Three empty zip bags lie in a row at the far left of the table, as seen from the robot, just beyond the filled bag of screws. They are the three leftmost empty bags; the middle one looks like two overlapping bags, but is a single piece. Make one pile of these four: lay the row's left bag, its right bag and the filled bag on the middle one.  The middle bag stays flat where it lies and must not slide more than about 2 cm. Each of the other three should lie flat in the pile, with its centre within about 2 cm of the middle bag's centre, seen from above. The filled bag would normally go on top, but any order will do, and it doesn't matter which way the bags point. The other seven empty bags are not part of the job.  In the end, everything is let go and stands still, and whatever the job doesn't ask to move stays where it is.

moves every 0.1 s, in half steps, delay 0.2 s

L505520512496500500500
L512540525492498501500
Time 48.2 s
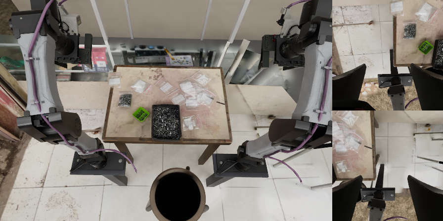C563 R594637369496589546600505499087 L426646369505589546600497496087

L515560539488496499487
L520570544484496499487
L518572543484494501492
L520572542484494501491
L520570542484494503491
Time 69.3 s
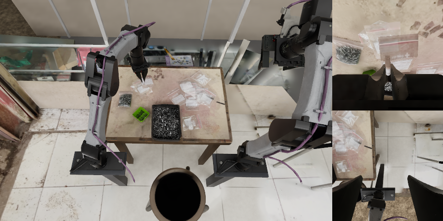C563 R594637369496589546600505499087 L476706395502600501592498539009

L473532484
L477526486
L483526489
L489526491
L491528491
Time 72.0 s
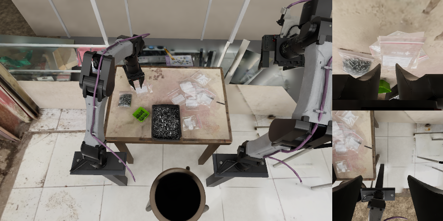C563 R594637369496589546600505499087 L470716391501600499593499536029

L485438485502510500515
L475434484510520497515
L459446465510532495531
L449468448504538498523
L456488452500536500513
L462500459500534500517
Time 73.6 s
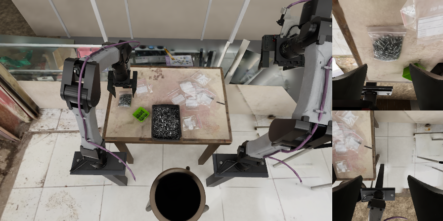C563 R594637369496589546600505499087 L455710375501600498600499504082

L502504498
hold
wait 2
L500524498
L500546498
L499554492496498500500
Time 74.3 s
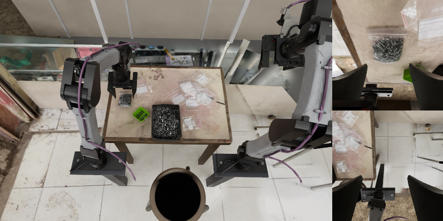C563 R594637369496589546600505499087 L455712375502600499600498504082

L499552490494498501500
L499546490492498501500
L499542488490498501500
L499532488492498501500
L499524490492498501500
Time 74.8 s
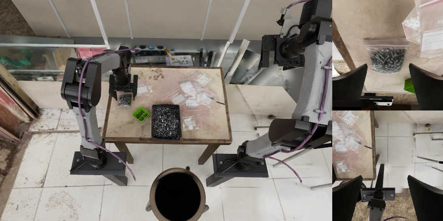C563 R594637369496589546600505499087 L455718376502600502600498504082

L501520490492498501500
L501518492492498501500
L501518492492498501460
L501518492492498501460
L499514494494498501460
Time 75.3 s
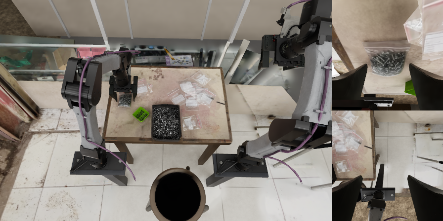C563 R594637369496589546600505499087 L455720375502600502600498504074

L499514494494500503460
L499514494494500503460
L497514494494500503460
L500498496
L500484496
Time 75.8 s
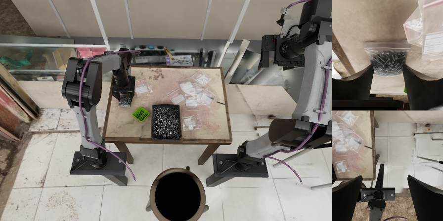C563 R594637369496589546600505499087 L455720375503600501600497505055

L500458502
L503434510
L506430526510500499490
L507436530514500497490
L506450524512500497490
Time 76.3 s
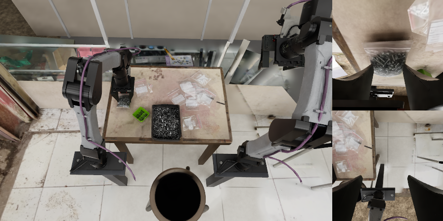C563 R594637369496589546600505499087 L455716372501600494600499505055

L506456522514500497490
L506462522514500497490
L504464520514500497490
L504464520514500497490
L504464520514500497490
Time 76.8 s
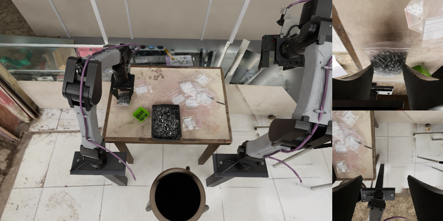C563 R594637369496589546600504499087 L455714373501600493600500505055

L504468518512500497490
L503478512508500499490
L500492504
hold
hold
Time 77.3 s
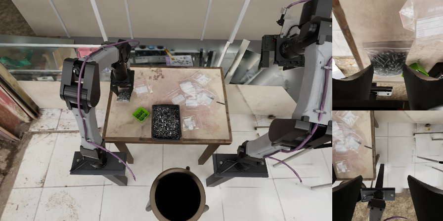C563 R594637369496589546600504499087 L456709376502600499600498505055

hold
L517500513
L533500527
L552504546
L568520548
L563528537490498501490
L562528539492498501490
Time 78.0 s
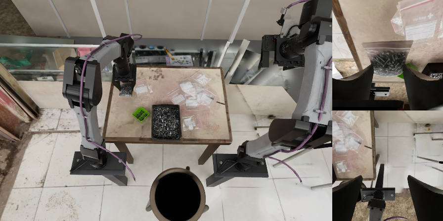C563 R594637369496589546600504499087 L460705382502600503600497504055

L560524539494496501490
L557526537494498501490
L548536526492498501490
L538546517492498503490
L527546508492498503490
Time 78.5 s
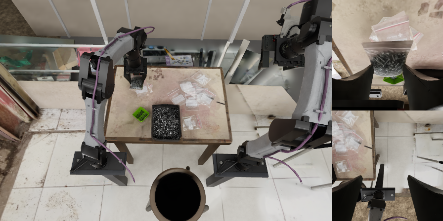C563 R594637369496589546600504499087 L471705392503600503600497505055

L518548498492500503490
L512550495492500503490
L509552493492500503490
L509552491490500503490
L507556485488500503490
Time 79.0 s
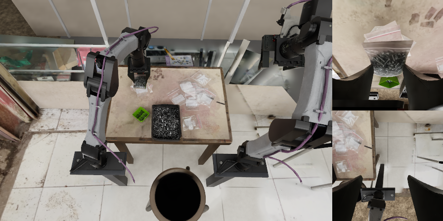C563 R594637369496589546600504499087 L474708394503600503600497505055

L505560484488500503490
L504562482488500503490
L504562478486500503490
L504556478486500503490
L504552480486500503490
